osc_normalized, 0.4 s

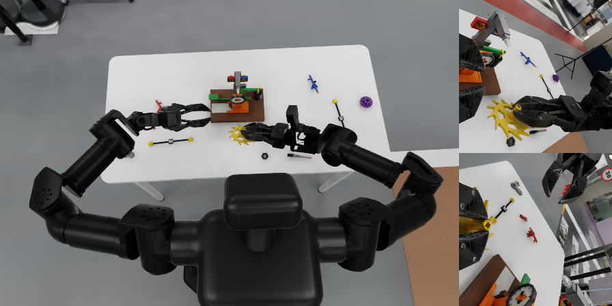R 409 3 156, 30 89 -33, 83 -42 -38, 14. L 443 130 227, 26 -86 -45, -89 -3 -46, 20. Camera -24 57 1250, 30 0 -95, -2 -100 -1

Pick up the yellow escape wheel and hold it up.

[0.015, -0.042, 0.200, 0.041, 0.206, -0.007, 1.00, -0.118, -0.114, 0.049, -0.007, -0.201, -0.128, 0.56]
